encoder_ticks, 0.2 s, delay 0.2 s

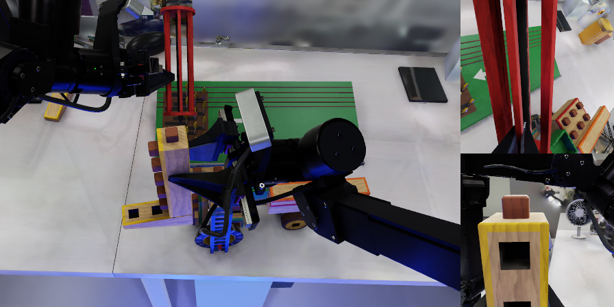R joints 33 103 61 71 -69 25, 258 63 296, -26 95 17, 96 27 0, 31. L joints -13 92 87 -30 33 -19, 426 106 272, 52 -69 -50, -40 -71 57, 4. Camera -1 -2 701, 57 1 -82, 8 -100 4
2428,3223,2739,2859,1259,2338,31,1895,3093,3042,1712,2426,1834,4

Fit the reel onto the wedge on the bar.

2428,3223,2739,2859,1259,2338,0,1963,2786,2748,1886,2536,1934,0
